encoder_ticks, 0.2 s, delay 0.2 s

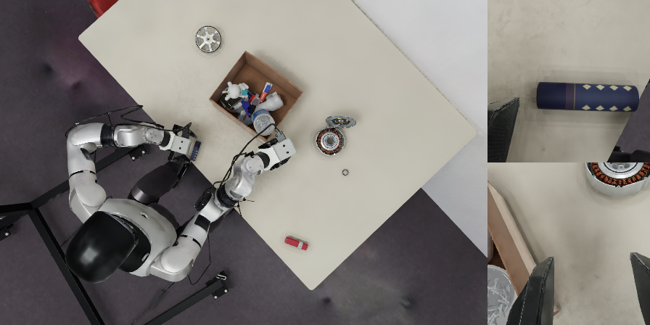R joints -62 0 -29 13 17 76 -44, 442 -191 136, 72 -31 -63, -44 -90 -6, 48. L joints -47 56 -49 -19 -47 51 -27, 268 49 44, 19 -61 -77, -95 -31 2, 80. Camera 295 -150 1186, 4 3 -100, 60 -80 0
1339,2046,1716,2196,2240,2910,1551,48,1514,2689,1490,1833,1513,2629,1736,80

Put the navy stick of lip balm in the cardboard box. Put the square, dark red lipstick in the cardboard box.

1406,2034,1679,2089,2233,2952,1523,54,1521,2678,1482,1847,1523,2619,1741,80
